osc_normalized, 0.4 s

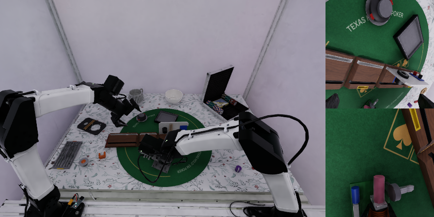R 214 10 25, 43 8 -90, 85 -37 37, 19. L 373 162 137, 30 -47 -83, 45 -70 55, 94. Camera -167 -1 655, 76 2 -65, 2 -100 0

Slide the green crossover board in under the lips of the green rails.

[0.031, -0.032, 0.226, -0.016, 0.013, 0.037, 0.87, 0.000, 0.000, 0.000, 0.000, 0.000, 0.000, -1.00]
